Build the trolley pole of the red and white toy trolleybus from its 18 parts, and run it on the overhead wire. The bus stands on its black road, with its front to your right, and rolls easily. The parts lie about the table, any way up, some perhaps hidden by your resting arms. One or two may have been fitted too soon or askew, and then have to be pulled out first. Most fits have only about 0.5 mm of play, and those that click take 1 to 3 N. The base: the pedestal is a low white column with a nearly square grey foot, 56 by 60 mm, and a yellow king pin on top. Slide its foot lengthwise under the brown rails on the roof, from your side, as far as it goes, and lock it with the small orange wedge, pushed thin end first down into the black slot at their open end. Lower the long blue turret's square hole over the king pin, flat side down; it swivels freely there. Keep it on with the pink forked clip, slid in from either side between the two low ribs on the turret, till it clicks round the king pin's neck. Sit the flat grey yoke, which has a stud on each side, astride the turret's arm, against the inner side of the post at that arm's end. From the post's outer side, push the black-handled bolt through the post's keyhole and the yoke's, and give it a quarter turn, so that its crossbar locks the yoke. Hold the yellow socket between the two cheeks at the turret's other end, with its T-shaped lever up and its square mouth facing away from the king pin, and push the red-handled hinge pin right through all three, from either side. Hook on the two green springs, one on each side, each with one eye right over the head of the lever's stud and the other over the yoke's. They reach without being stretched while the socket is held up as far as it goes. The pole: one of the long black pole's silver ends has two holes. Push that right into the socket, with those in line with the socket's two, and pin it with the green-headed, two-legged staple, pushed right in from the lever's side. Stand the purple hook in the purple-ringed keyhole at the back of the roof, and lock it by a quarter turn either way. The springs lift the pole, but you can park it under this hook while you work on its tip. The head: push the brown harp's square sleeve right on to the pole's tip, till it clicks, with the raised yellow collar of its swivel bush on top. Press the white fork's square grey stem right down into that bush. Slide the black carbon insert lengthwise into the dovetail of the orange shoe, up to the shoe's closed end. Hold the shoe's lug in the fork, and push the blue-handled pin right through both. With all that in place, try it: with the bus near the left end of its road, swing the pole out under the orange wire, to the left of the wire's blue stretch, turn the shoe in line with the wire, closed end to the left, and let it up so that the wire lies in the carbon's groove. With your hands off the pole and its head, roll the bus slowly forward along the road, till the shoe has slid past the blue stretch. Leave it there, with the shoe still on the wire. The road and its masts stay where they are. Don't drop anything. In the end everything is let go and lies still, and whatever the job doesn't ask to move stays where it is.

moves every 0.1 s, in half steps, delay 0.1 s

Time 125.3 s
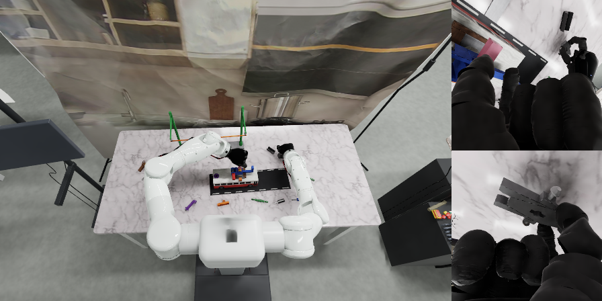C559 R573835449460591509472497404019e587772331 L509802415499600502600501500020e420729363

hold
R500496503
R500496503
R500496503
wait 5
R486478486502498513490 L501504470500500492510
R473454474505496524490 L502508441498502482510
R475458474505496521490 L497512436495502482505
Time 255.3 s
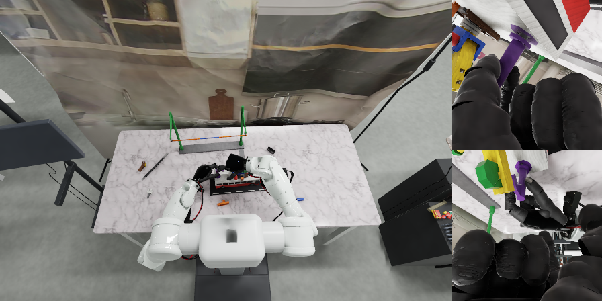C559 R489787391455582463571507430047e576783320 L479812406597522507492502600012e413784292

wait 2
L499506501501502499492
L500510503506504497492
L500508503
L500506503
hold
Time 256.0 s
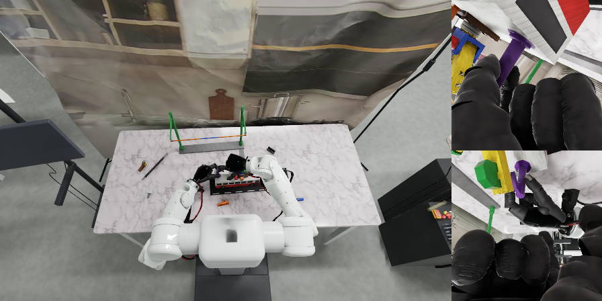C559 R489787391455582463571507430047e576783320 L479813407598520506494500600012e414785293

hold
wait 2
L500502500501488499492
L500500500504474498492
L498500496503470497492
L498500496500470497492
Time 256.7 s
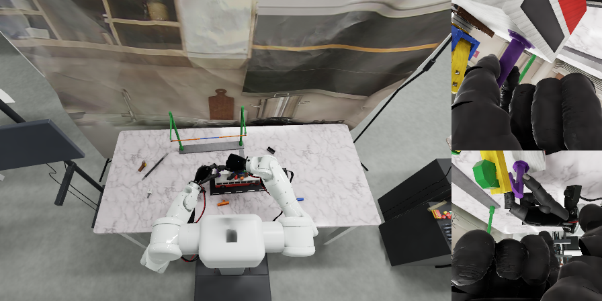C559 R489787391455582463571507430047e576783320 L479813407596519518482498598012e417786289

L501500496500470497492
L501500496501470499492
L501500496499470499492
L500500497499472499492
L500500497500472497492
